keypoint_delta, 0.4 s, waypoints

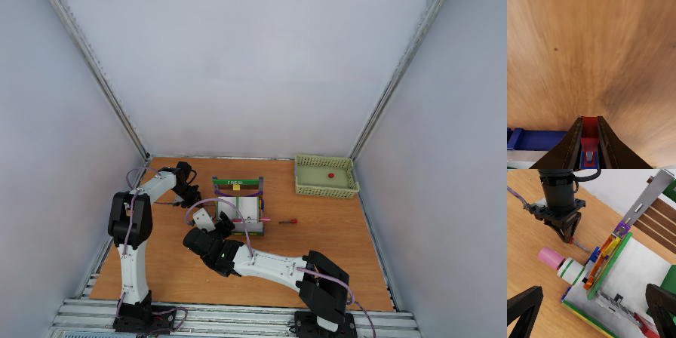R -147 712 336, -23 49 84, 83 -35 43, 91. L -244 862 488, 37 93 -1, 2 1 100, 13. Camera 895, 0 77 63, 100 0 0

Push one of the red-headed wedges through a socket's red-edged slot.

R500501499496500500504497503 L507500499502498490502499515
